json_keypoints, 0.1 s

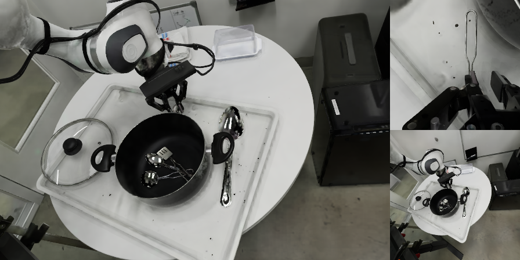R 667 -14 47, -12 -12 -99, -85 53 4, 24. Camera 358 -449 615, 38 48 -79, 48 -83 -27
{"arm": {"points": [681.3, -0.2, 165.0, 686.1, -25.8, 45.8, 648.4, -2.3, 47.5]}}

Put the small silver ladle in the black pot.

{"arm": {"points": [687.5, -2.0, 154.1, 694.0, -31.4, 35.8, 656.5, -7.0, 36.1]}}
